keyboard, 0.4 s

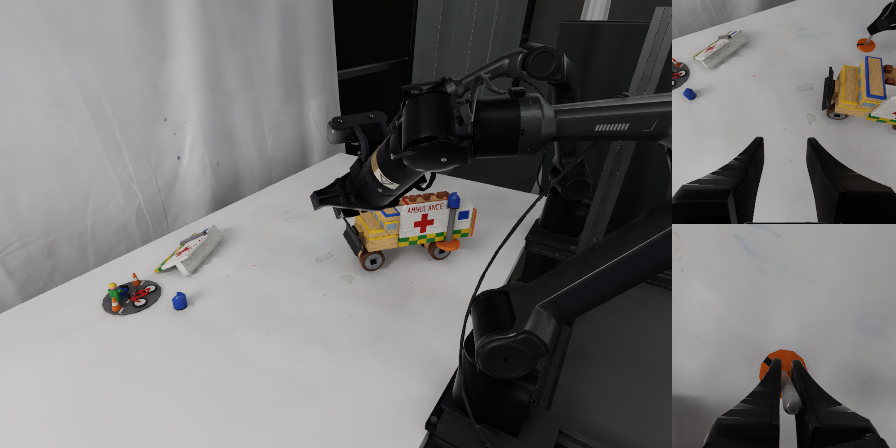R 74 390 954, -45 87 20, 39 0 92, 7. L 23 258 542, -32 68 66, 90 -1 45, 35. Camera 497, 0 47 88, 100 0 0

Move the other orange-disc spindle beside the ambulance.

R> d7 f13 s7 q1 x7
